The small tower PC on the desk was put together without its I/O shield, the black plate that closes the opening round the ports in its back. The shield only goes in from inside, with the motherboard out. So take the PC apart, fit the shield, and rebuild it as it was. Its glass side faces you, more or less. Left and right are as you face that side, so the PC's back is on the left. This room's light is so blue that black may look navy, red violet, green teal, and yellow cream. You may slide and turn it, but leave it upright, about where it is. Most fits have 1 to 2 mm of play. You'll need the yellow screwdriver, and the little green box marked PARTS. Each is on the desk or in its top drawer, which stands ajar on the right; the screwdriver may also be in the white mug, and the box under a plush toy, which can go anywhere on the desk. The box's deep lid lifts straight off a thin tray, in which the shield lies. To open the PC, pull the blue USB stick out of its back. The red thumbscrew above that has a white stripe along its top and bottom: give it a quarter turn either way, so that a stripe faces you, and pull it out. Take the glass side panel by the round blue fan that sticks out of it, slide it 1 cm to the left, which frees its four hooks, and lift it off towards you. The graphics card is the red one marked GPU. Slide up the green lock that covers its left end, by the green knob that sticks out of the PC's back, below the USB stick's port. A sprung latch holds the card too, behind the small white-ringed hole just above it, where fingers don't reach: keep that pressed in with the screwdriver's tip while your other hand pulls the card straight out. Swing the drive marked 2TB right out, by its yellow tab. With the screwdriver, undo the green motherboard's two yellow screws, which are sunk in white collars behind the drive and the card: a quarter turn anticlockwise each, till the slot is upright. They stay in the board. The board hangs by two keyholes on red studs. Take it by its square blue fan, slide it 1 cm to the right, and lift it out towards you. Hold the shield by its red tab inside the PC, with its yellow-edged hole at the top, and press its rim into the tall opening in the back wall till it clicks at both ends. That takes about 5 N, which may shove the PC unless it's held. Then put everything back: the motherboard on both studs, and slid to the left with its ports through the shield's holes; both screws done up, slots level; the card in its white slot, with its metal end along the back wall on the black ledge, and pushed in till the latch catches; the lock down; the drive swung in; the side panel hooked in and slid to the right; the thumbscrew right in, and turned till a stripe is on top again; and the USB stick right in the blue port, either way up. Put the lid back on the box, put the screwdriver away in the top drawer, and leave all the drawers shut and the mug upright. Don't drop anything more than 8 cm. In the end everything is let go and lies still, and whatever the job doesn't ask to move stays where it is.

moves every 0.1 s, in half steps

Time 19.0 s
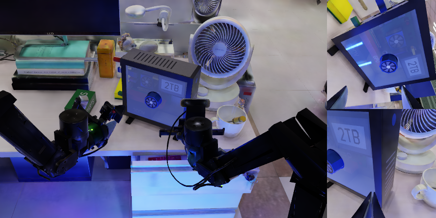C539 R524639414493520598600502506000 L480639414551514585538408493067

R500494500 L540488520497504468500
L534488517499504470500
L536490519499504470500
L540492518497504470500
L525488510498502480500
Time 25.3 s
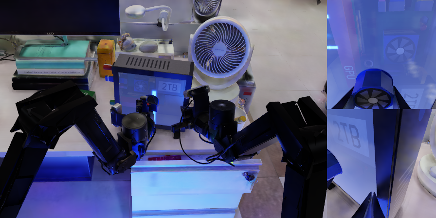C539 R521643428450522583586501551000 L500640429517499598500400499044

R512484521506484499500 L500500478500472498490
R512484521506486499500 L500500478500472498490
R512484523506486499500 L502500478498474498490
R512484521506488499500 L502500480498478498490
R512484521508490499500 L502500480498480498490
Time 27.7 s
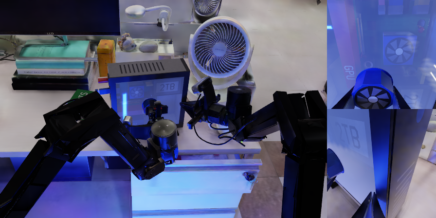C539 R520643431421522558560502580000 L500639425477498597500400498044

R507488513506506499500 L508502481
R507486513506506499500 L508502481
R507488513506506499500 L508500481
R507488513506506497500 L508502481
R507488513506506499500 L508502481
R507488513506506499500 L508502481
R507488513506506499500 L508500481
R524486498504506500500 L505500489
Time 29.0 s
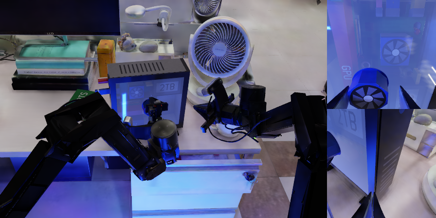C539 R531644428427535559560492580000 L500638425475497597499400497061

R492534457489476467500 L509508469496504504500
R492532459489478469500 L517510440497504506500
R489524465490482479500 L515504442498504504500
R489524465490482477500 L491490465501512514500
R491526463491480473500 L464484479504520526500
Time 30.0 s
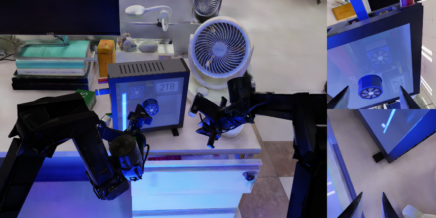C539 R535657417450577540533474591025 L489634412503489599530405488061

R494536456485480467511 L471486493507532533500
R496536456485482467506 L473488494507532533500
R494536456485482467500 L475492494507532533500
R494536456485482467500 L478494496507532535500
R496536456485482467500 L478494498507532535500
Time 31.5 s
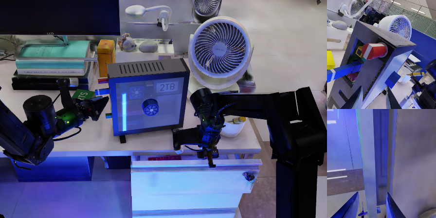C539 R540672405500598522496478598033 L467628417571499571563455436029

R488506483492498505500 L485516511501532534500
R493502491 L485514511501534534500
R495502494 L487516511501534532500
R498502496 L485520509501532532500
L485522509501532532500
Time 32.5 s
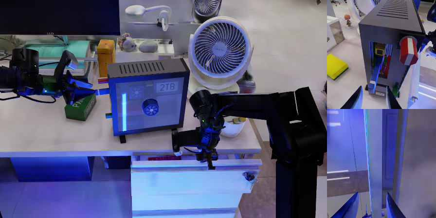C539 R539673403498598519495481598033 L456630428587533536539495408029

L489516487496524516500
L495510484495514509500
L497506486495512507500
L491504493495514509500
L487506493495514511500
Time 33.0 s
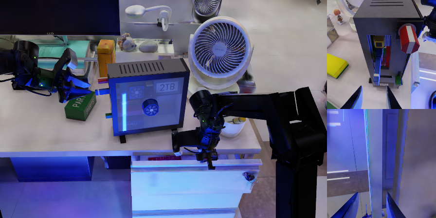C539 R539673403498598519495481598033 L454630429587542527528502404029

L487510489493514513500
L493508487493510509500
L499506486492506503500
L501506486492502497500
L501504490492500497500
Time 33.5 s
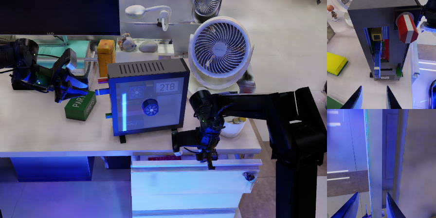C539 R539673403498598519495481598033 L452631429585547523523505403029

L503502490490500497500
L503502490492500497500
L501500492492500497500
L501500494496500496500
L504498496
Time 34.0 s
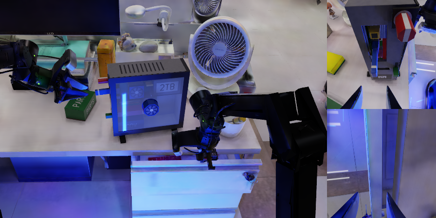C539 R539673403498598519495481598033 L452632428586547521523502403029

L502498498
hold
hold
hold
R499520508
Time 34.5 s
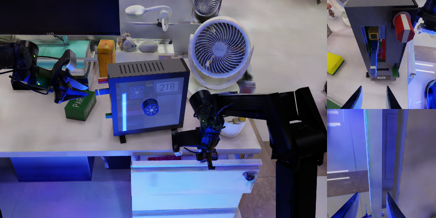C539 R539673403498598519495481598033 L452632428586546521523501403029

R497540514
R499552516
R501550516
R501544512
R501538508
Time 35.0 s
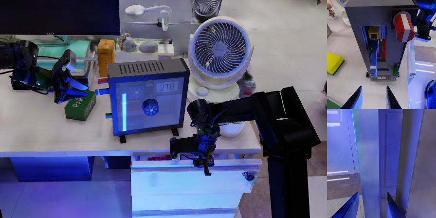C539 R538684406498598519495481598033 L452632428586546521523501403029

R502522504500500500492
R502510504500500500492
R502502502500500500494
hold
hold
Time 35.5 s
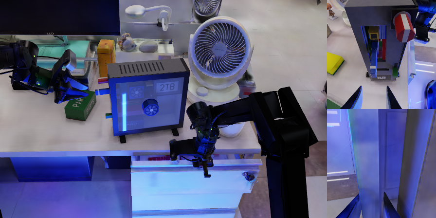C539 R538685406498598519495481598025 L452632428586546521523501403029

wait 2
R502502502500500500491
R500502500500500500491
R500500502502500500494
R500500504502500500495
R500500504502500500495
R502500478500500500505
R504502453
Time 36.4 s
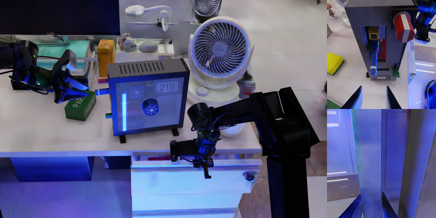C539 R538686406497598522495478597021 L452632428586546521523501403029

R505502425492500499500
R507504401482502498500
R507504399480502496500
R507504399478500498500
R507504397478500498500
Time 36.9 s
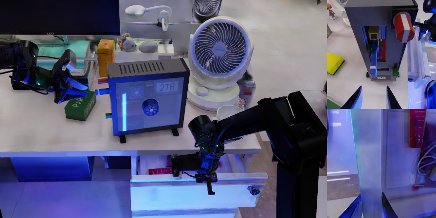C539 R539686391498598519495481598021 L452632428586546521523501403029

R507504399478500498500
R506504395476500498500
R506506391474500498500
R506506393474500498500
R506504395474500500500
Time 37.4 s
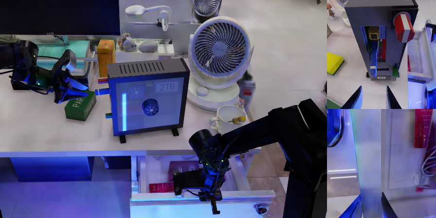C539 R540685375499599512495488599020 L452632428586546521523501403029

R505504401476500500500
R504506411476500500500
R503506421478500500500
R502504436480500500500
R502504440482500502500
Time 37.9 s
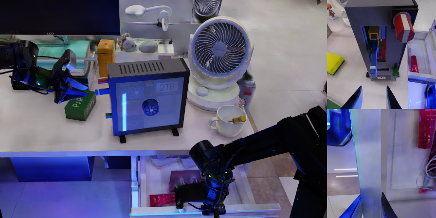C539 R541685364499600507495493600020 L452632428586546521523501403029

R503504444484500501500
R501504446484500501500
R501504448484500501500
R501504450484500501500
R501506450484500501500
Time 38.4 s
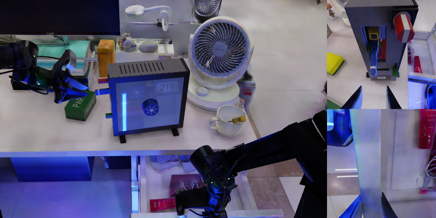C539 R541685360499600507495493600020 L452632428586546521523501403029

R502506452484500501500
R502504458484500501500
R500504462484500501500
R501504464484500499500
R501504464484500499500
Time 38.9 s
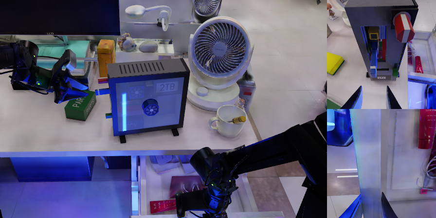C539 R541685359499600507495493600020 L452632428586546521523501403029

R501504464484500501500
R501504466486500501500
R501504468486500501500
R500504474488500501500
R501504484492500501500
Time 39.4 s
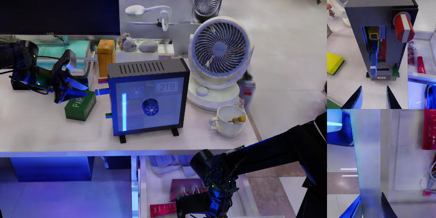C539 R541686355499600501495499600020 L452632428586546521523501403029

R499504492
hold
hold
hold
R500502500502500500515
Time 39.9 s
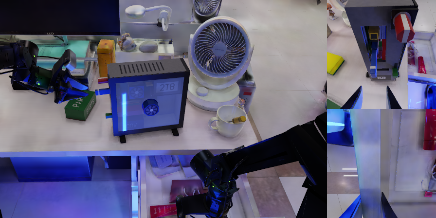C539 R541686354499600500495500600022 L452632428586546521523501403029

R498502502502500500515
R501502506502500500510
R501498514
R501498514506500499500
R503498514506500497500
R503498512
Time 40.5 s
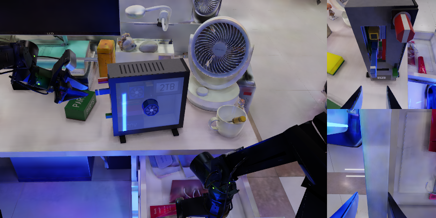C539 R541686352498600498495502600034 L452632428586546521523501403029

R508458519506506499500
R513418527506514501500
R522420540506526503500
R532446545504536504500
R537460551503540506500
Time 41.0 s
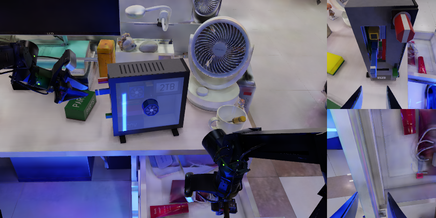C539 R546673361497600503513498599034 L452632428586546521523501403029

R531458555505542508500
R529458556507542507500
R529460556507542507500
R531460555505542510500
R529460556505542510500
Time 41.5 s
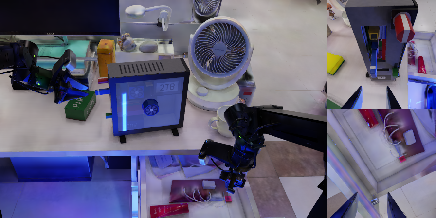C539 R554663375493599509545495589034 L452632428586546521523501403029

R529460556505542510500
R527460556507542509500
R527460556507542509500
R527460556505542510500
R525462558505542510500
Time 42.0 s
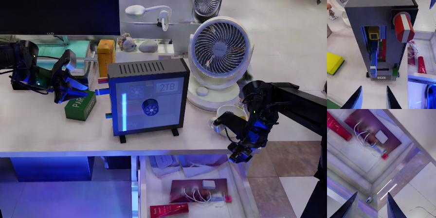C539 R561654388491598516572495569034 L452632428586546521523501403029

R523462558507542509500
R521464558507542509500
R522464560507544509500
R518468563507544511500
R514468565507544511500
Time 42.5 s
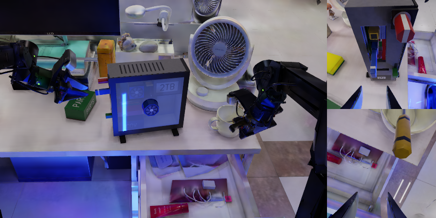C539 R566646403492597524591498541034 L452632428586546521523501403029

R508474564507540509500
R503480556507536509500
R502484546505530508500
R502486540505524506500
R499490534504518504500
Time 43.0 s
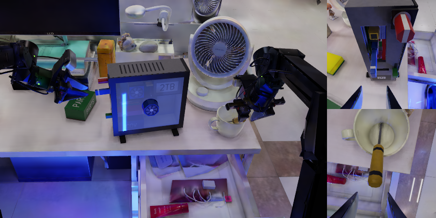C539 R567642414492596528598503519034 L452632428586546521523501403029

R498492526504516502500
R498492524504512502500
R500492522504510502500
R500494522504510502500
R500492522504510502500
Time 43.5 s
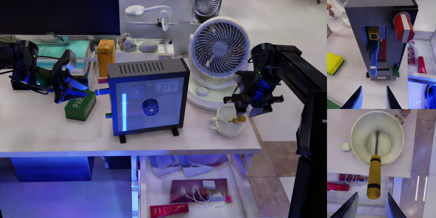C539 R567642418493595529599505510034 L452632428586546521523501403029

R500492522504510500500
R499494514504506500500
R499496508
R501494508
R501494508
R501494506
R501496506
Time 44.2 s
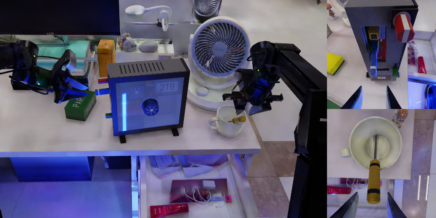C539 R567642420493595530600505507034 L452632428586546521523501403029

R501496506
R500496504
hold
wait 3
R499514506
R497528510
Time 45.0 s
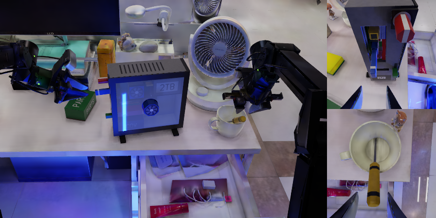C539 R567642421494595532600504507034 L452632428586546521523501403029

R497536512
R497536510498498502500
R499528508
R498518504
R498516502
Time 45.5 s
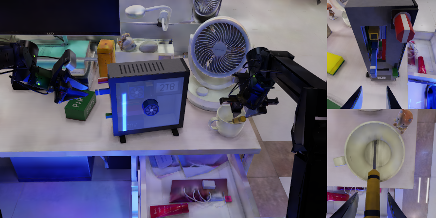C539 R566647424493594532600505507034 L452632428586546521523501403029

R498518502
R498520504
R498520504
R498520504496498502500
R498514502
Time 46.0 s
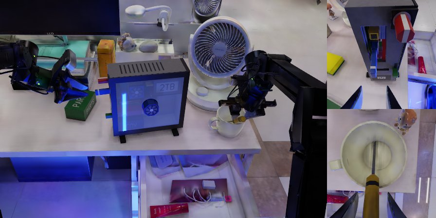C539 R566651425493595531600505507034 L452632428586546521523501403029

R498510498498498502490
R498502498498498502490
R500502498498498502494
hold
R500504496
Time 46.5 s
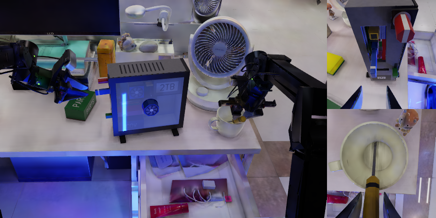C539 R566651425492595531600506508025 L452632428586546521523501403029

R500504496
R498504496498500500475
R500502498500500500475
R500502498500500500483
R500502498500500500483
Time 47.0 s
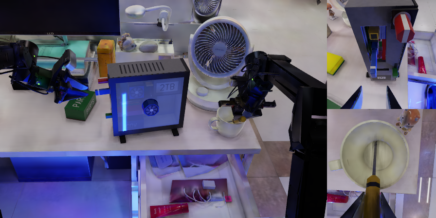C539 R566651425492595531599506508018 L452632428586546521523501403029

R500502498500500500483
hold
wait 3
R501486492
R503472486
R503452470504500500490
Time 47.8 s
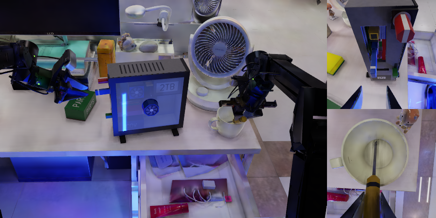C539 R566650423492595530599506508018 L452632428586546521523501403029

R506438461510500501490
R506428461524500504490
R506428461533500505490
R505434471541500504490
R504444482545498506490
